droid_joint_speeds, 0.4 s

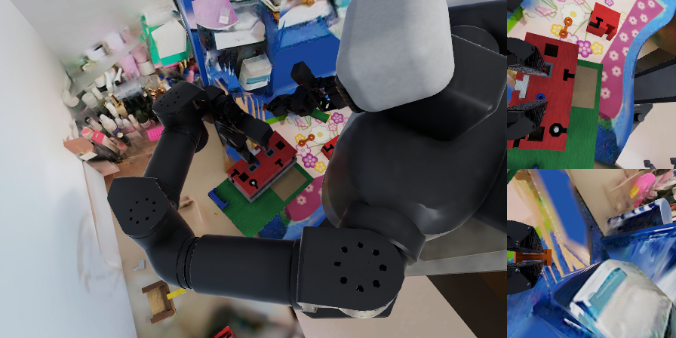R joints 31 -35 9 -129 -36 33 -18, 348 -207 59, 72 17 -67, 20 -98 -4, 9. L joints -77 24 -100 -88 2 -35 -76, 273 -11 154, -44 -9 -89, 11 98 -16, 33. Camera 111 304 1000, 17 -30 -94, -86 -51 0

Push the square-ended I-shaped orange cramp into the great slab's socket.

[0.31, -0.37, -0.01, 0.03, 0.25, -0.93, 0.87, 1.00, 0.31, 0.36, 0.08, 0.37, 0.73, -0.38, 0.09, 0.65]
